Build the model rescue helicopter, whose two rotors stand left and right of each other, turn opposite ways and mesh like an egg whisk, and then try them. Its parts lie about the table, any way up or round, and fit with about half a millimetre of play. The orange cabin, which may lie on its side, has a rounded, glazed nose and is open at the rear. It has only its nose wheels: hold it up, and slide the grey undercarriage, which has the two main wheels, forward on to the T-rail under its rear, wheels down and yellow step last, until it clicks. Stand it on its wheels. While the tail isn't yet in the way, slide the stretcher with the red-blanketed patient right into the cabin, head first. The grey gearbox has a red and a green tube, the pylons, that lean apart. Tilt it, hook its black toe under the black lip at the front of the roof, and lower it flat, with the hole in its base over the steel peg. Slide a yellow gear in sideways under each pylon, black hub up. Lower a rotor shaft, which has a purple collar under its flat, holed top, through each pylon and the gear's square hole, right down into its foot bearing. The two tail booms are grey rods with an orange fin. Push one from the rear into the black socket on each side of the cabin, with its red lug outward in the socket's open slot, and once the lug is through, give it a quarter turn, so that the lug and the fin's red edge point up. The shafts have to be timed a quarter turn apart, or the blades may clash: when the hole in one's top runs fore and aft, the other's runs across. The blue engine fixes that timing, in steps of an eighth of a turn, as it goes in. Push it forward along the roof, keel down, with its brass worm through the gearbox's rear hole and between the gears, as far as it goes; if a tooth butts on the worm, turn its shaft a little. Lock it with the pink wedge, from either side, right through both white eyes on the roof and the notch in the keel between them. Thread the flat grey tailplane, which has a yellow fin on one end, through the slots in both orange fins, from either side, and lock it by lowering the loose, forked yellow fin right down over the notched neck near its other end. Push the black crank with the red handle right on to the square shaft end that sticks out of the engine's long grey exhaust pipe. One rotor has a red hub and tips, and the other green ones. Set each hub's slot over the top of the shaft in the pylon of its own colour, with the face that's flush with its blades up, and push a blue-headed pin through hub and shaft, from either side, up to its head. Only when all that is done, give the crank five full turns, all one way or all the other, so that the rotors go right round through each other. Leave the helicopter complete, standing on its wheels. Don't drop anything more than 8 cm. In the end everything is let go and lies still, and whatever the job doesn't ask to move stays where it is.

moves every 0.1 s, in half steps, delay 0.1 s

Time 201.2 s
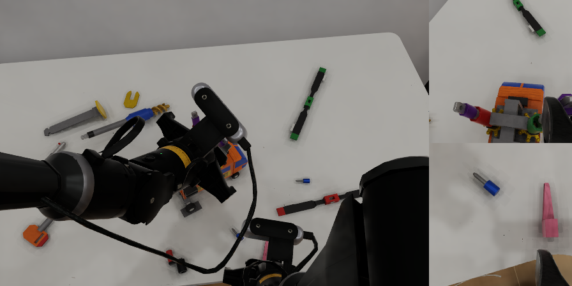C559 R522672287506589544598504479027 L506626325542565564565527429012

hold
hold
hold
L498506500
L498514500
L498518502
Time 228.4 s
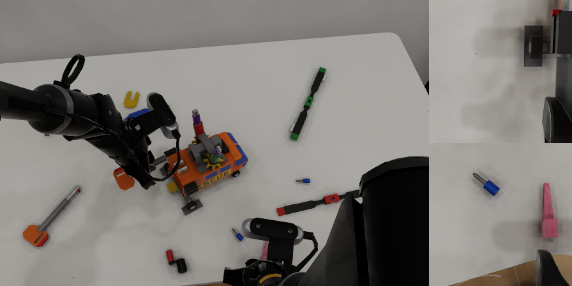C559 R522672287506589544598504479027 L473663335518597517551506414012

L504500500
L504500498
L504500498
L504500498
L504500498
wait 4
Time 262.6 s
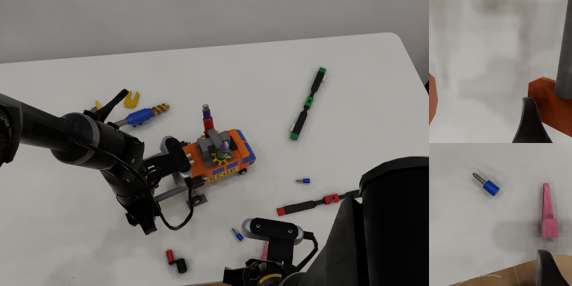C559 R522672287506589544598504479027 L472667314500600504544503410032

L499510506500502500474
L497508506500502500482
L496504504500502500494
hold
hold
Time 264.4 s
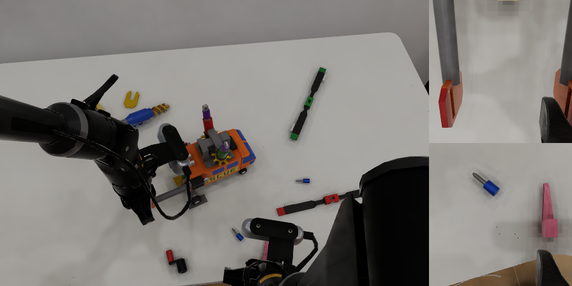C559 R522672287506589544598504479027 L472659316501600507543505410016

L497490488494502503500
L497494488
L499494492
L501494494
L500494496
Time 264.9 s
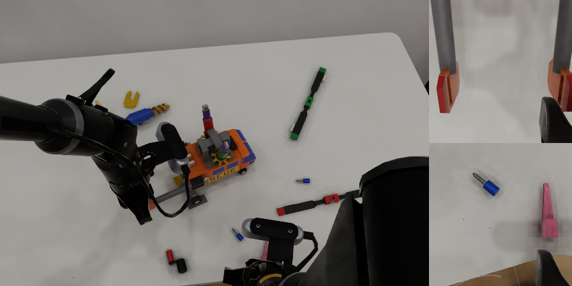C559 R522672287506589544598504479027 L471658315500600504543504410016

L500496498
hold
hold
hold
L503478512502498496500
L503454524503496492500
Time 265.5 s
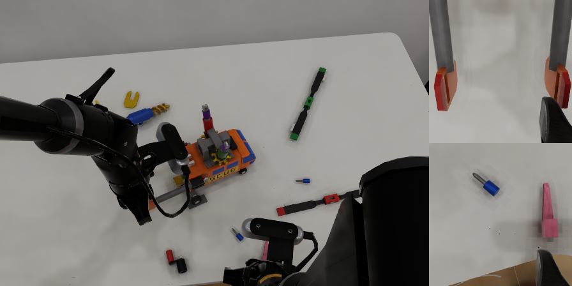C559 R522672287506589544598504479027 L472656315501600504543503410016

L505464551504494484510
L504484575502492478510
L503504585502490476505
L497520584504490478507
L492528580504490480507
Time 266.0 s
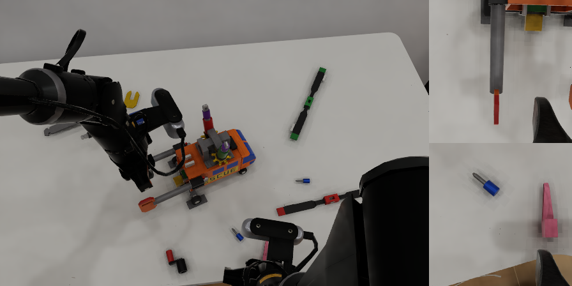C559 R522672287506589544598504479027 L473652331515598509548500412029

L490530581506492481500
L490524557503494486500
L484524555505494486507
L479528562507492487507
L474532576512490485500
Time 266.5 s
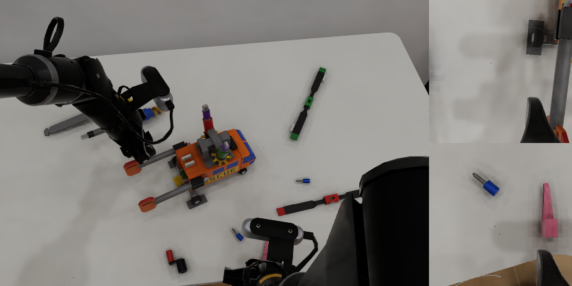C559 R522672287506589544598504479027 L472655343525596514551499414037

L478526554507492489500
L472526553509492491500
L467528563513490489500
L462530570515490490500
L468526555511490493500
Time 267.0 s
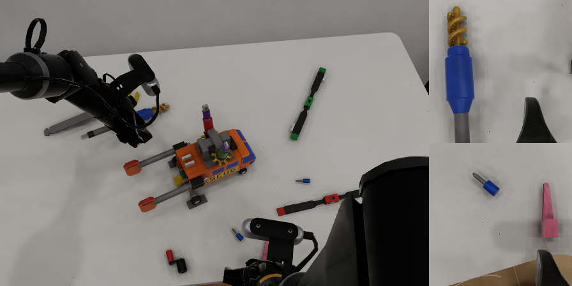C559 R522672287506589544598504479027 L466660356533592522556500417038

L465522549511490495500
L465520543510492497500
L470522539510492497500
L470520533508492499500
L473520527506492499500
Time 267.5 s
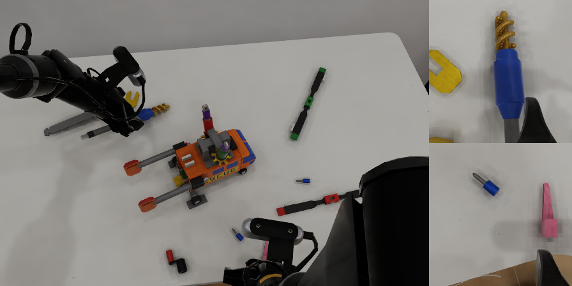C559 R522672287506589544598504479027 L462662363535589528559502419038

L475518524506494499500
L478516522506494501500
L478516520504494500500
L478516520504494500500
L478516520504494500500
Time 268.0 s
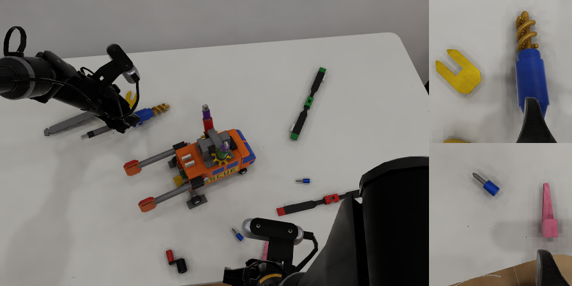C559 R522672287506589544598504479027 L459663366536588531560504420038

L482514514502494500500
L485512508
L489512505
L489512505
L489512505
L489512505
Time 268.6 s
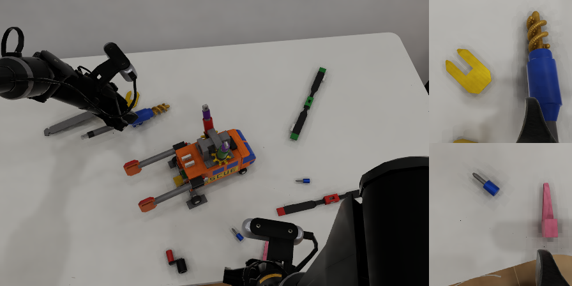C559 R522672287506589544598504479027 L458663367536587532560505420038

L490510503
L492506503
L496502502
hold
hold
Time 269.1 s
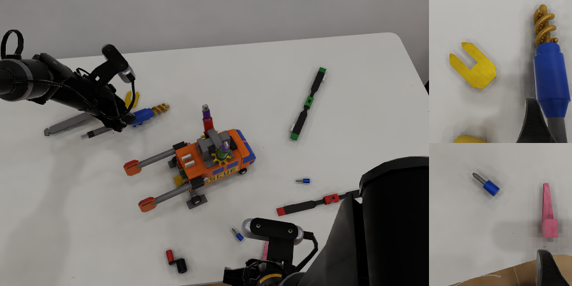C559 R522672287506589544598504479027 L457665368535588533562505422038

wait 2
L510514505
L515526508500502500500
L517528508
L519528506
L517524508
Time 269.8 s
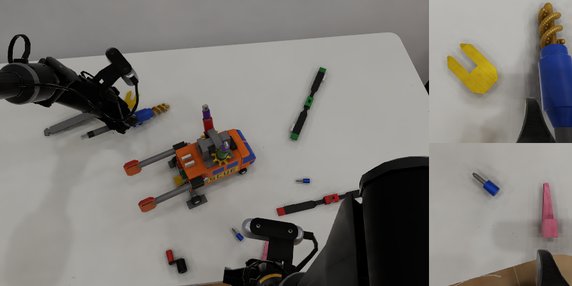C559 R522672287506589544598504479027 L458669369535588533561505421038

L515520510
L513516507
L512512505
L512510505
L512512505
